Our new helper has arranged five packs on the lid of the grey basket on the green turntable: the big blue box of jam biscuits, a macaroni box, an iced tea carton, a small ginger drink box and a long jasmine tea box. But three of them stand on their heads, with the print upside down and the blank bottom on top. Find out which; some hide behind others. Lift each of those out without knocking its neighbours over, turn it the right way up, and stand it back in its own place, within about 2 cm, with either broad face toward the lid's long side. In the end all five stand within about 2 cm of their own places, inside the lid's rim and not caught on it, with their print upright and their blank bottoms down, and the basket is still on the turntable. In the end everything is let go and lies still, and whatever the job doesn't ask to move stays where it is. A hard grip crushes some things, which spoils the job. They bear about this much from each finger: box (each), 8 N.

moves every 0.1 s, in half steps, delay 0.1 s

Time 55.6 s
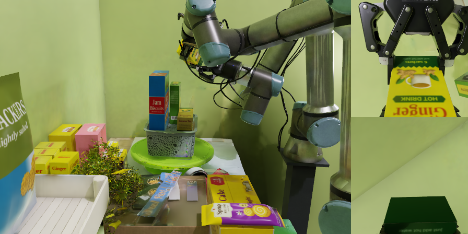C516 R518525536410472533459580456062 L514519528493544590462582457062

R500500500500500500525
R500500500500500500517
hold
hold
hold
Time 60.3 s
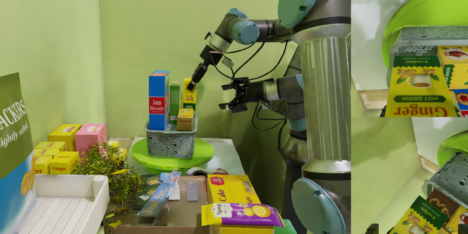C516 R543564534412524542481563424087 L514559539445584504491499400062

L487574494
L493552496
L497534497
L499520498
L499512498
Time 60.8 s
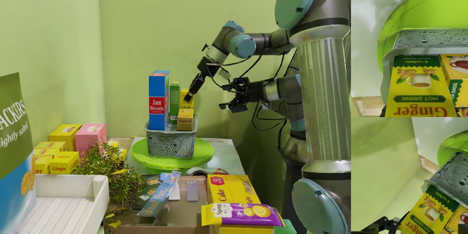C516 R543564534412524542481563424087 L513568538445584504491499400062

L499508498
L499504498
hold
hold
hold
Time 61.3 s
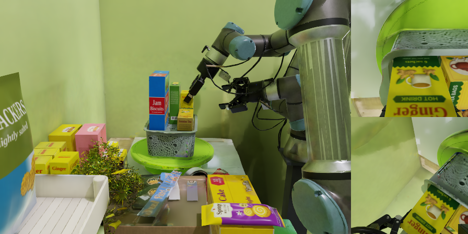C516 R543564534412524542481563424087 L513568538445584504491499400062

L501500498500500500522
L500500500500500500522
L500500500500500500522
L500498500500500500522
L502498501500500500510
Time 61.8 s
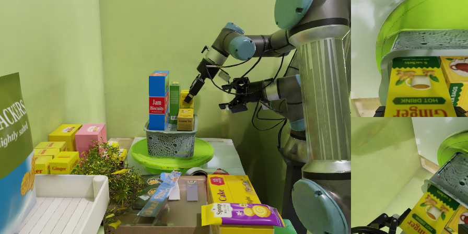C516 R543564534412524542481563424087 L513569538446584504491499400084

hold
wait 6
L506486500
L515472498
L530454498
L540438497
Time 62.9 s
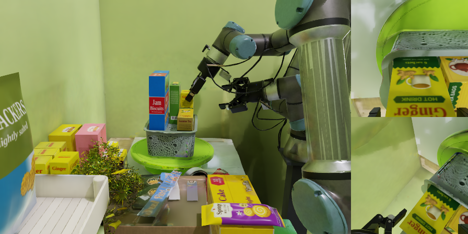C516 R543564534412524542481563424087 L514567538446584504491499400084

L558410488
L572388481
L575378464
L575376449
L563396448
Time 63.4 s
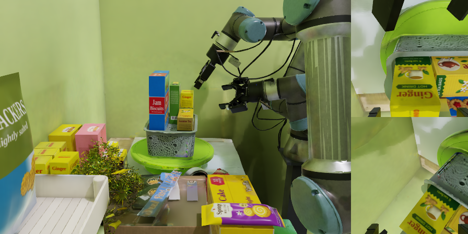C516 R543564534412524542481563424087 L524552535446584504491499400084

L550416450
L533444464
L519468476
L510484488
L504492495
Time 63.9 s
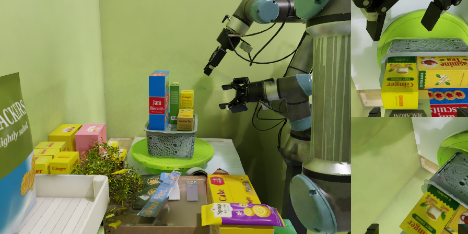C516 R543564534412524542481563424087 L530541530446584504491499400084

L503498497
hold
hold
hold
hold
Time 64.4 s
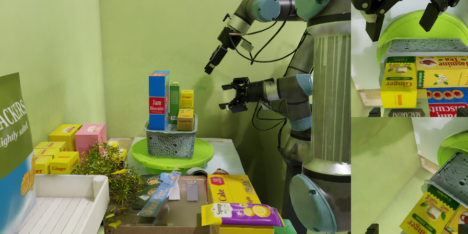C516 R543564534412524542481563424087 L530541529446584504491499400084

hold
hold
hold
hold
hold
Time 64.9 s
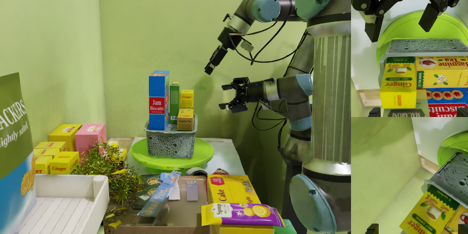C516 R543564534412524542481563424087 L530541529446584504491499400084

hold
hold
hold
hold
hold
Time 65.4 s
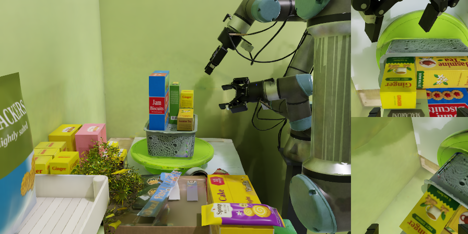C516 R543564534412524542481563424087 L530541529446584504491499400084

done
